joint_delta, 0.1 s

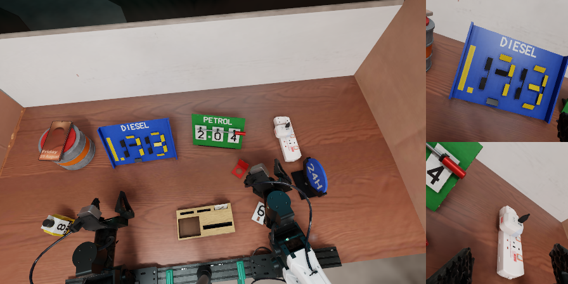R joints 15 39 11 12 22 -38, 288 -244 177, 96 -15 -25, 6 -73 68, 58. L joints 6 0 2 -7 5 -19, 240 269 173, 99 3 -10, 6 -94 32, 95. Camera 49 -50 878, 45 -3 -89, -10 -99 -2

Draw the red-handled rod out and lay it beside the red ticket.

R535611555553553377485
